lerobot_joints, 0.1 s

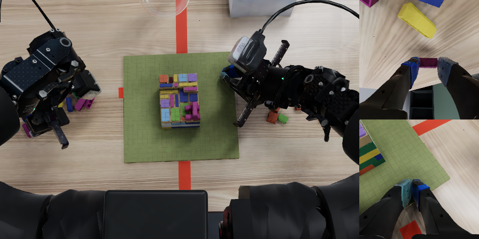R joints 29 27 -68 40 25 27 17, 318 -77 13, 42 67 -62, 85 -53 -1, 0. L joints -41 -31 74 58 -39 -25 81, 232 249 21, -22 40 -89, -87 -49 0, 22. Camera -15 -2 849, 29 1 -96, -3 -100 -1
{"right_j1.pos": 29.3, "right_j2.pos": 27.3, "right_j3.pos": -67.8, "right_j4.pos": 40.4, "right_j5.pos": 24.8, "right_j6.pos": 27.1, "right_j7.pos": 16.9, "right_grip.pos": 0, "left_j1.pos": -40.6, "left_j2.pos": -30.7, "left_j3.pos": 73.6, "left_j4.pos": 57.7, "left_j5.pos": -39.4, "left_j6.pos": -24.8, "left_j7.pos": 81.2, "left_grip.pos": 23}

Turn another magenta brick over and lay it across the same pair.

{"right_j1.pos": 29.3, "right_j2.pos": 27.3, "right_j3.pos": -67.8, "right_j4.pos": 40.4, "right_j5.pos": 24.8, "right_j6.pos": 27.1, "right_j7.pos": 16.9, "right_grip.pos": 0, "left_j1.pos": -40.9, "left_j2.pos": -27.1, "left_j3.pos": 74.7, "left_j4.pos": 52.4, "left_j5.pos": -37.8, "left_j6.pos": -25.4, "left_j7.pos": 81.0, "left_grip.pos": 12}
